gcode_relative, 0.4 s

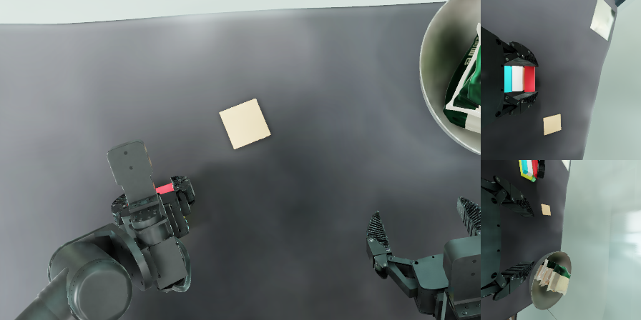R 268 -235 210, 81 9 -58, 13 -99 2, 105. L 323 132 63, 43 11 -90, 28 -96 1, 67. Camera 153 6 1215, 18 -1 -98, -5 -100 0

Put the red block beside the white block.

T2 G91 G1 X-2.4 Y-0.2 Z-8.6 A0.0 B0.0 C0.0 S56.3
